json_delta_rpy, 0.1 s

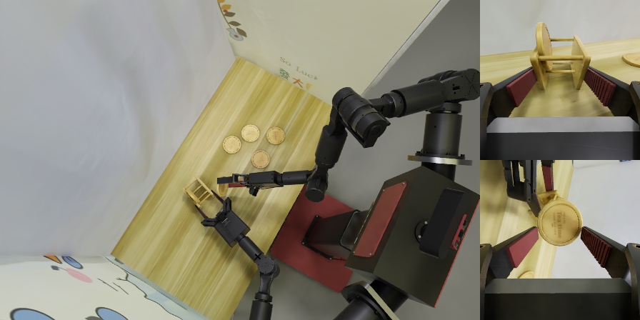R 495 95 127, 78 43 -46, 41 20 89, 75. L 540 180 39, 88 -28 -38, -30 -95 0, 75. Camera 340 247 1478, 11 -19 -98, -87 -49 0

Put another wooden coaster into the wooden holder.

{"right": {"position": {"x": 16.0, "y": 8.7, "z": 7.5}, "rotation": {"roll": -5.1, "pitch": -7.0, "yaw": 6.5}, "grip": 0.80}, "left": {"grip": 0.80}}
